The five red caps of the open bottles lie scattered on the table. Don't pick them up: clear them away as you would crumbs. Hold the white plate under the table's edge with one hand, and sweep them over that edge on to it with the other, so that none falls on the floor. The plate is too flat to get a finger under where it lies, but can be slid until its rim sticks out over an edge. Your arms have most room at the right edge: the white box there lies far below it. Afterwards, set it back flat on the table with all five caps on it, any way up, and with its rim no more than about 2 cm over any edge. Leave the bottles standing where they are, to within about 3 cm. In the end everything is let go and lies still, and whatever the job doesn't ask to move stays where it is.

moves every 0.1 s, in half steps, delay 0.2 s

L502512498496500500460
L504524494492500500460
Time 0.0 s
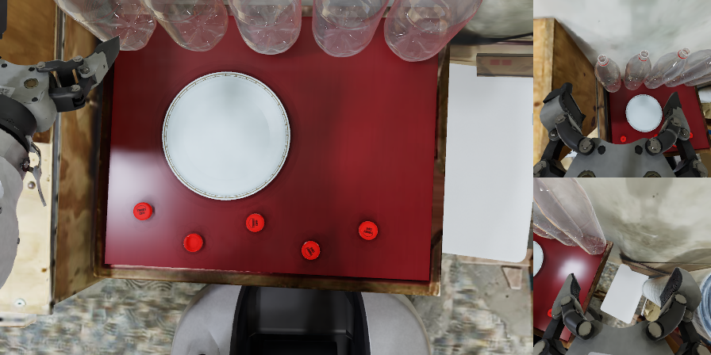C586 R586686284477558578596499529121e582678164 L440648288511558581599499487121e396660186

L511548487482502497460e472476497
L515568483476502497471e464470498
L513592479470504500482
L521608473464504498493
L524618469458504496500e489488511
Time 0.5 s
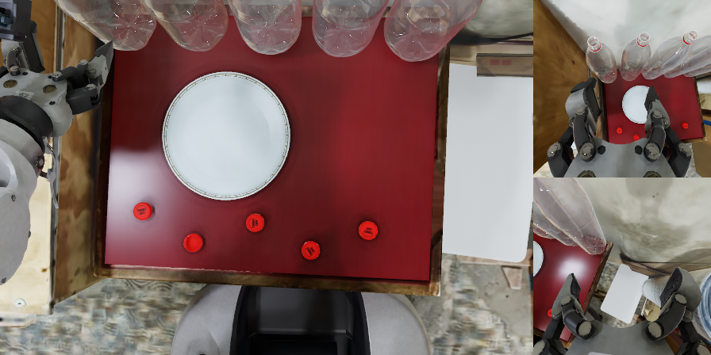C586 R586686284477558578596499529121e582678164 L442659285513568572599495486065e392657186

L528620467456504496500e487482517
L520620471458504498500
L524620469458504498500
L526618469458504496500e513500529
L528618467458504496500e512496535
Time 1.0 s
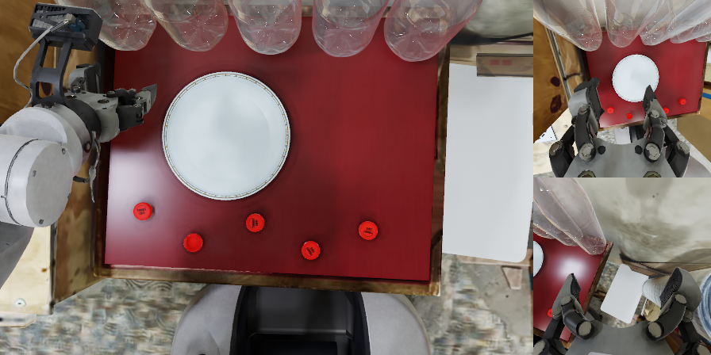C586 R586686284477558578596499529121e582678164 L448689277518589543598487486061e392656189

L518618471460504498500
L524618471460504496500
L513608479464502496500
L503596486468502496500e524494543
L490586495482500499500e508488532
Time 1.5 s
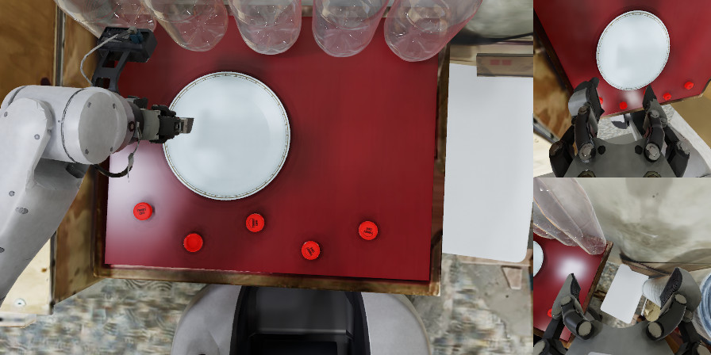C586 R586686284477558578596499529121e582678164 L454718269522597509597479488061e399658196

L478582503
L476572501
L480564501
L482546503
L488532501e501494510
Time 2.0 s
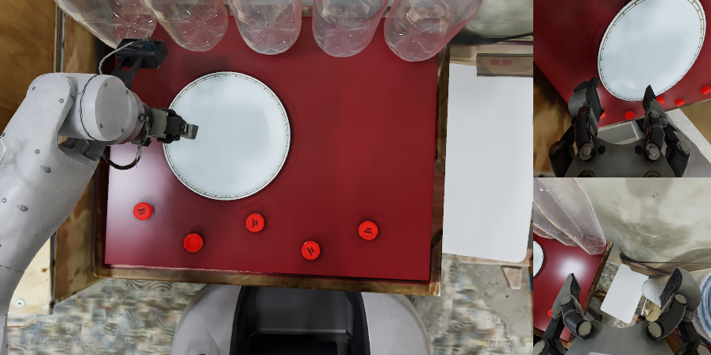C586 R586686284477558578596499529121e582678164 L451738269523597498597477490061e403658201

L496514502e496492508
L494504500
hold
hold
hold
